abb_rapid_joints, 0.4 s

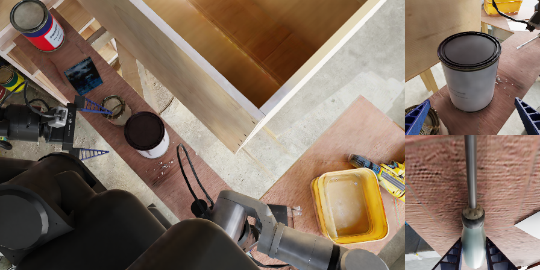R joints -75 -24 96 -115 -69 95 -55, 148 -124 17, -7 -34 -94, 98 -19 0, 27. L joints 63 65 4 -96 -5 -64 58, 109 354 129, 65 -68 -34, -72 -70 0, 103. Camera 152 42 985, 15 15 -98, 71 -70 0
T_ROB_R: MoveAbsJ [-74.5,-24.1,96.5,-115.0,-68.7,95.1,-54.6], vmax, fine, tool0;
T_ROB_R: g_MoveTo 27.2;
T_ROB_L: MoveAbsJ [62.6,65.1,4.0,-95.6,-5.2,-64.4,57.7], vmax, fine, tool0;
T_ROB_L: g_MoveTo 102.7;

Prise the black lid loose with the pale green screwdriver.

T_ROB_R: MoveAbsJ [-76.0,-23.7,97.7,-114.2,-69.6,93.9,-54.7], vmax, fine, tool0;
T_ROB_R: g_MoveTo 51.5;
T_ROB_L: g_MoveTo 103.4;
